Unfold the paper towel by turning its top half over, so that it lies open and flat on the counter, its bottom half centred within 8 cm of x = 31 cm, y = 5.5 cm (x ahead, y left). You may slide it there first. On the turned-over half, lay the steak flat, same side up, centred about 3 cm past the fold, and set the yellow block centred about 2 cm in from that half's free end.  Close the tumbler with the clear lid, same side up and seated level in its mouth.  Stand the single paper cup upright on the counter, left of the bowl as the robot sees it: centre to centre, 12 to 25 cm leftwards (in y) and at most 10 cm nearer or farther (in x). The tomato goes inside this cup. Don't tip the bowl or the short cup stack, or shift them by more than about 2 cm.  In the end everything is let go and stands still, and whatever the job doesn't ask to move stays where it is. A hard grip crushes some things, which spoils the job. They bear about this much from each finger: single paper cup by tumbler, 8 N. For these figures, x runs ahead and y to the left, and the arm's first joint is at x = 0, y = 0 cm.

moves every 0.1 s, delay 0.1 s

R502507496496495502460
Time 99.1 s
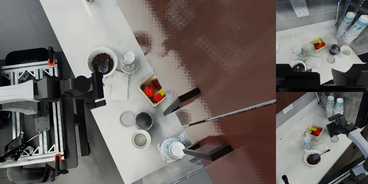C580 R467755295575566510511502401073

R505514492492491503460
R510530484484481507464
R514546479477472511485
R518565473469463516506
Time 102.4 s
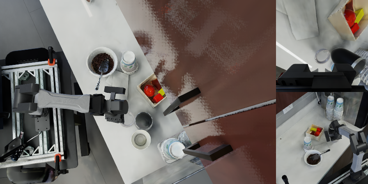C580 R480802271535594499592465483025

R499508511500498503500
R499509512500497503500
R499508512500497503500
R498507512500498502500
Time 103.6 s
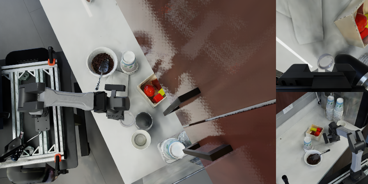C580 R480808275530596500595471487025

R496511507500499503500
R496512506500499504500
R496512506500499504500
R496511506500499504500
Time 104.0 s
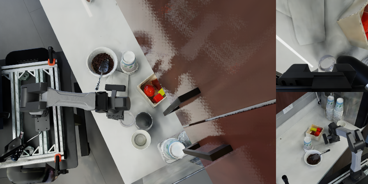C580 R479811275527596500596473488025

R496509506501499503500
R496508506
R496509506500499503500
R496511506500499503500
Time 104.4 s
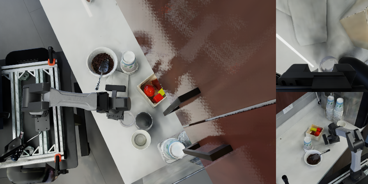C580 R479812275525597500596475488025

R495512506500499504500
R496511506500499503500
R496510506500499503500
R495512506501499504500
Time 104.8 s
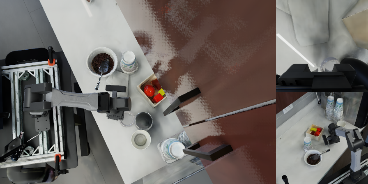C580 R478814275524597500596476488025

R495513506501499504500
R500500500500500500500
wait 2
R500501502
R500501502500499500475
R500501502500499500475
R497502503501500502488
R496503503501500502494
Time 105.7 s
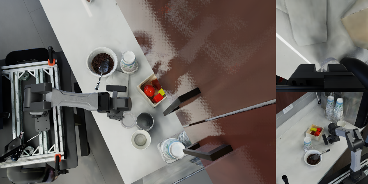C580 R479813275525597499596475488006

R496503503501500502494
R496503502501500502494
R496503501
R496502501
R496502501
R496502501
R496502500
R496502500
R496502500
R496502501
R496502500
R496502500
R497502500
R497502501
R498502500
R498501500
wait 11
R492499502
R484496503
R478491504
R476486506
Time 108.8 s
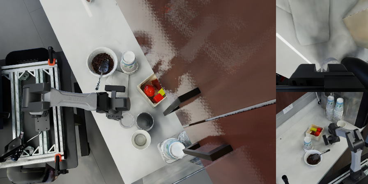C580 R475813275524597499596476488006

R484467506
R492449506500499497494
R504423504499499486494
R518400503498499475494
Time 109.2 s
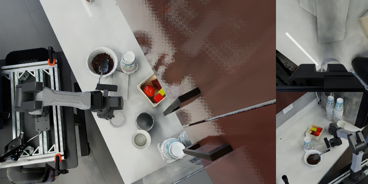C580 R464809276512599499599488488006

R531392502498499465494
R535396500497500462494
R539417498497500467494
R543433497497501472494
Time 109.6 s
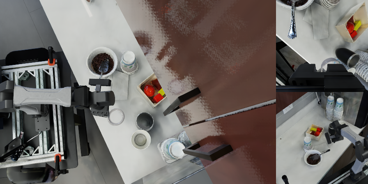C580 R467785277535594500593465489006

R560443494497501474494
R574447492498500474494
R580455491498500475494
R579460491498500476494
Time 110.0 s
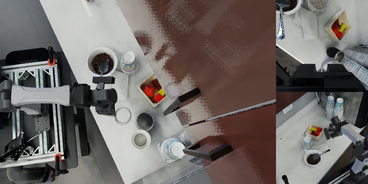C580 R479779277543590500589457488006

R565469491498500479494
R555475493497499482494
R542473494497499484494
R536469495497499484494
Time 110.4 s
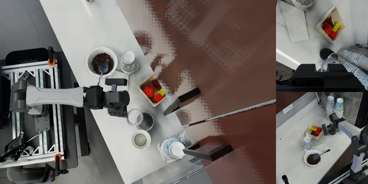C580 R488783276544590499589456487006

R533463495498499482494
R532461495498499482494
R531461495498499482494
R532461495498499482494
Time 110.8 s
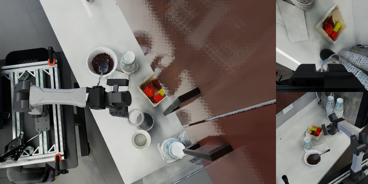C580 R489782276545589499589456488006

R529465496498499483494
R522473497498499487494
R513483498498499491494
R507489499499500494494
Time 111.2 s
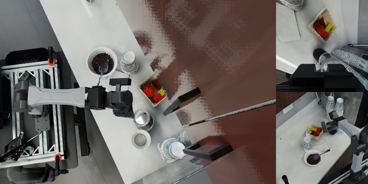C580 R496776275555584499583446489006

R504492499500500496494
R501494499
R498496499
R497497500
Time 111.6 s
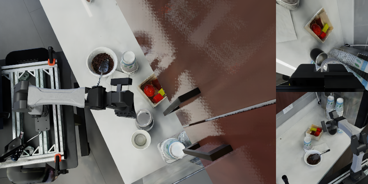C580 R497775275557582499582443490006

R498497501
R498499501
R498502501
R498503501
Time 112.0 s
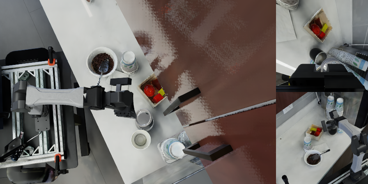C580 R497773275558581499581442489006

R498503501
R498503501
R498503500
R498503500
R498503500
R498503500
R498503500
R503505498500501502494
R507508495499501503494
R511510493499501504494
R515513491499501505494
R513514492499501505494
R507515495499500505494
R503514497500500505494
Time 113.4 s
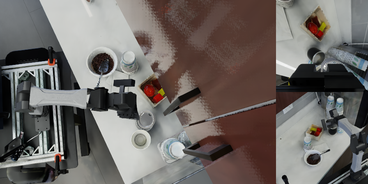C580 R500773273558581498581442488006

R503512498500499505494
R503512498500500505494
R503512498499500505494
R502511498499500504494
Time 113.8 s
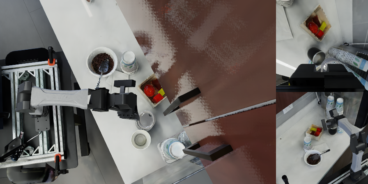C580 R501774273557582498582443489006

R500507499
R500502499
hold
R501498500
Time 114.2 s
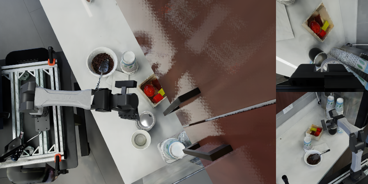C580 R501776273555584498583446489006

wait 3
R501505500
R502509499501500501494
R502513499501500502494
R502516499501500503494
R502515500500500503494
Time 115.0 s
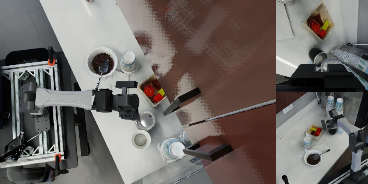C580 R501779272553585498584447489006

R502514501500499503494
R502513501
R502513501501499502494
R502509501
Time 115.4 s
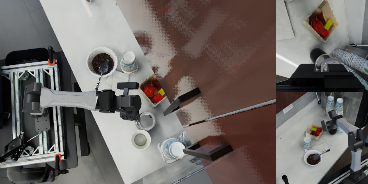C580 R501782272550587498586450489006

R501507501
R501504500
R501502500
R501502500
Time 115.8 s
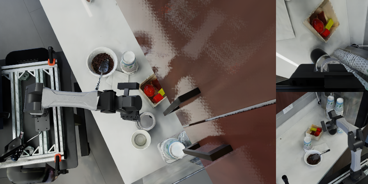C580 R501783272549587498586451489006

R501502501
R501502501
R501502501
R501502501
R501502501
R501502501
R500502500
R499503500
R499502500
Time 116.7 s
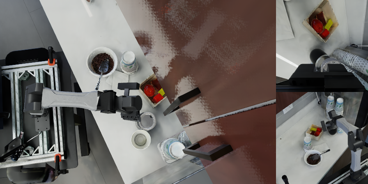C580 R502784272550587498586450489006

R499502500
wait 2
R498501500499500501494
R496502500499500502494
R494503500499500503494
R492504500500501504494
R491505500500501505494
R489505500500501506494
R488506500500500506494
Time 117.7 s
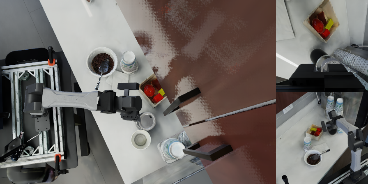C580 R501784272549587498586451489006

R487506500500500507494
R487505500500500506494
R487506500500501507494
R489505500500501506494
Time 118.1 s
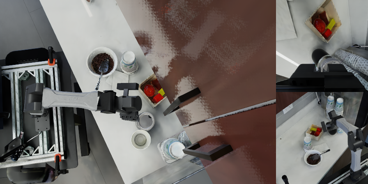C580 R500785272547588498588453489006

R490504500500501505494
R492503500499500504494
R492502500499500504494
R492502500500501504494
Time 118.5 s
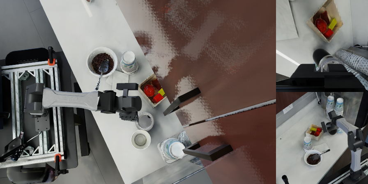C580 R499786272546589498588455489006

R493501500500500503494
R496500500
R498499500
hold
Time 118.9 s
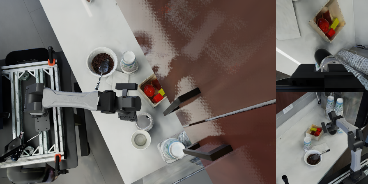C580 R497786272543590498590457489006

hold
R501498500
R501498500
R501498500
R501498500
R501498500
R501498500
R501498500
R501498500
R501498500
R501498500
R501498500
R501498500
R501498500
R501498500
R501498500
R501498500500500499524
R501498500500500499524
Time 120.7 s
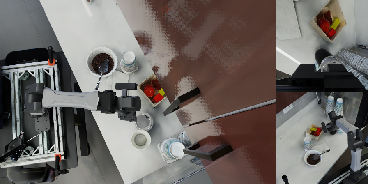C580 R497787272543590498590458489018

R501498500500500499522
R501497500
R500489500
R500480500
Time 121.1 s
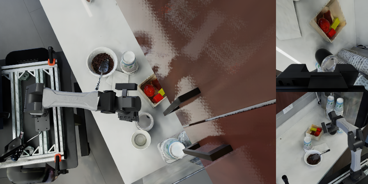C580 R497787272543590498590458489030

R499471497500500501500
R497467494500499503500
R491476483499498507500
R485492473499497513500
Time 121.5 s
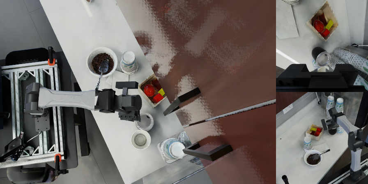C580 R500773270547588498588453490030

R479509460499496520500
R477518452500494525500
R480524459501493525500
R482525469502492523500
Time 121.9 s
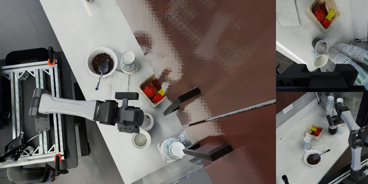C580 R497772254535594496593465491030

R488530486503492519500
R494534496504493516500
R496529503504495512500
R497521504503497508500
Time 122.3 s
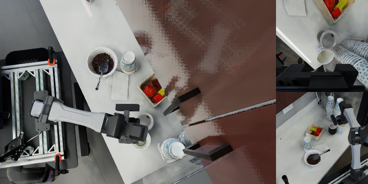C580 R495778249521598498598479495030

R497512505502498505500
R498508504502498503500
R499508504502498503500
R499508504502498503500
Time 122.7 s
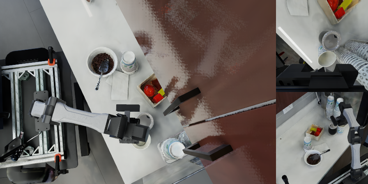C580 R495779249520598499598480496030

R499508504502499503500
R500507502
R500505501
R500502500
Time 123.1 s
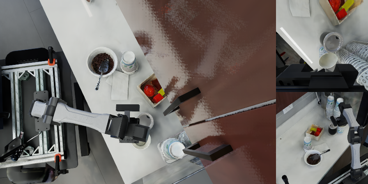C580 R494781249517599501598483496030

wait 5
R500503500
R500506501500500501500
R500507501
R500510500500500502500
R499513500501500503500
R499513500501500503500
R499514501501500503500
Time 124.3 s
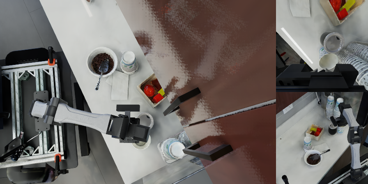C580 R494783250516599501599484496030

R499514501
R498513501
R498515501500500503500
R500515501
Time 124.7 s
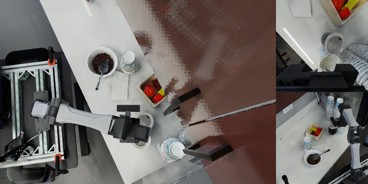C580 R493785250513599502599487496030

R501513500
R501515499
R501516499
R503513499
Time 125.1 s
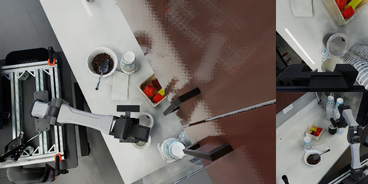C580 R493788250511599502599489496030

R503512499
R503511499
R503510499
R503505499
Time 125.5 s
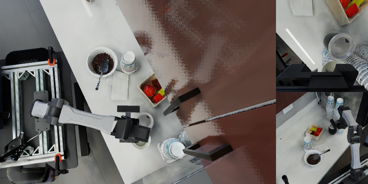C580 R492791250510599503599490496030

R504502499499500497500
R503501499
R502501499
R502501499
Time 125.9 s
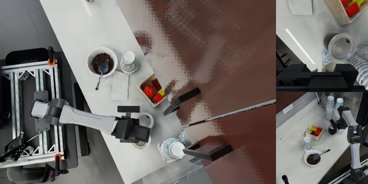C580 R493791250511599502599489496030

hold
hold
R502496500
R502494500
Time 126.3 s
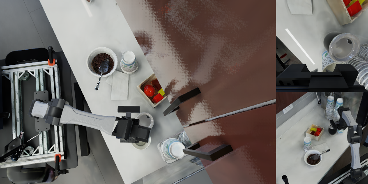C580 R493793250511599502599489496030

R501494500
R500494500
R499495500
R499495500
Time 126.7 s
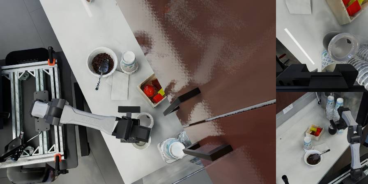C580 R493793250512599502599488496030

R499495500
R499497500
hold
hold
